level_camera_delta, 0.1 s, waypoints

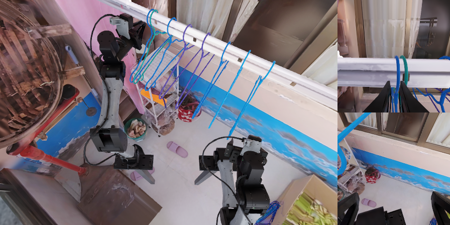R 296 722 219, 30 47 83, 95 -9 -29, 98. L -119 473 636, 56 -15 81, 82 -2 -57, 14. Camera 2034, -2 89 45, 100 2 0

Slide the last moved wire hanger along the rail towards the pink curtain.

R500500500499500500501 L510500508501500501499
